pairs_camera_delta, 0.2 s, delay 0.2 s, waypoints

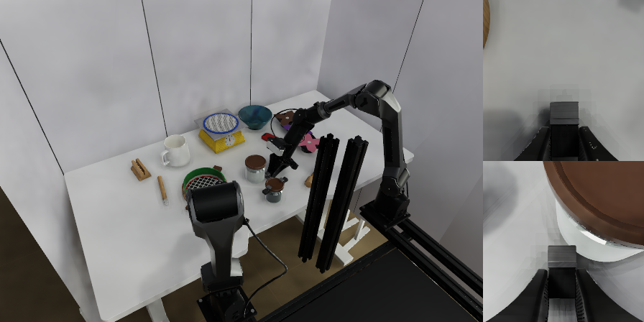R 109 41 1219, -47 83 29, -57 -54 62, 15. L -33 178 1064, 21 28 94, 93 24 -28, 15. Camera 848, 0 -75 -66

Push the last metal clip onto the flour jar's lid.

R: position x=+34 y=-39 z=-38 rotation rx=-0.2 ry=-0.2 rz=-0.4 grip=-15 | L: position x=+4 y=-61 z=+2 rotation rx=+0.7 ry=+5.5 rz=+4.8 grip=-15
